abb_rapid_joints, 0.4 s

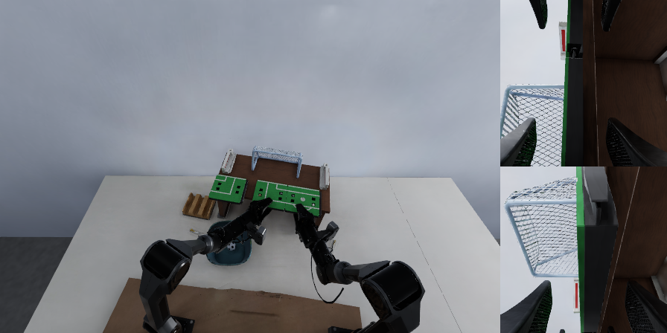R joints 29 96 -23 13 -67 86, 375 -123 222, 95 31 -4, -4 0 -100, 53. L joints -21 104 -45 23 -56 77, 393 -10 222, 68 -74 0, 0 0 -100, 54. Camera -93 33 987, 66 4 -75, 7 -100 1
T_ROB_R: MoveAbsJ [29.3,95.7,-23.1,12.8,-67.3,85.8], vmax, fine, tool0;
T_ROB_R: g_MoveTo 53.0;
T_ROB_L: MoveAbsJ [-21.4,104.4,-45.3,23.1,-56.4,76.9], vmax, fine, tool0;
T_ROB_L: g_MoveTo 53.9;

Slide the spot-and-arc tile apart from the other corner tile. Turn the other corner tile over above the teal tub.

T_ROB_R: g_MoveTo 53.8;
T_ROB_L: MoveAbsJ [-21.5,104.4,-45.3,23.4,-56.1,76.7], vmax, fine, tool0;
T_ROB_L: g_MoveTo 54.2;
